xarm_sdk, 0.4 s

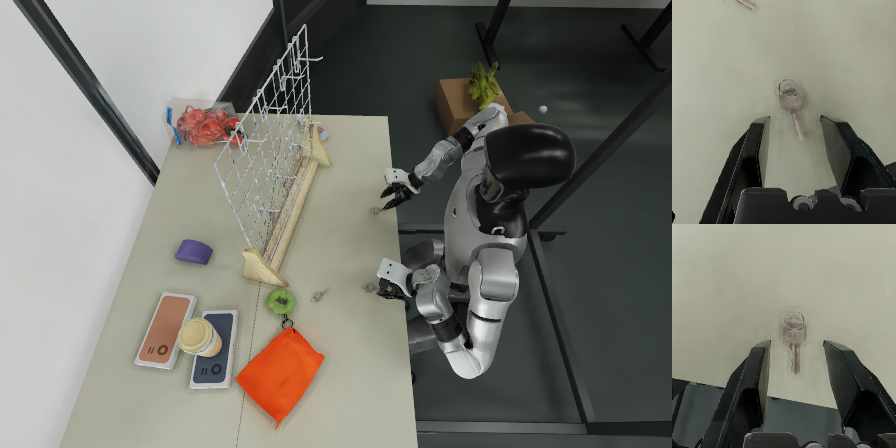R 190 -183 46, 67 22 -71, 26 -96 -5, 36. L 193 87 45, 59 -17 -79, -26 -97 2, 37. Camera 276 420 885, 6 -52 -85, -99 -11 0
right.set_servo_cartesian([190.4, -183.1, 45.6, -175.7, -44.4, 11.9])
right.set_gripper_position(382)
left.set_servo_cartesian([192.7, 87.4, 45.1, 178.8, -38.1, -14.1])
left.set_gripper_position(382)

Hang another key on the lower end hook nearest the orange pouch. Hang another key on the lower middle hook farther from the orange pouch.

right.set_servo_cartesian([189.0, -184.8, 43.3, -175.9, -43.7, 11.7])
right.set_gripper_position(388)
left.set_servo_cartesian([190.2, 88.1, 43.7, 178.8, -37.4, -13.9])
left.set_gripper_position(391)
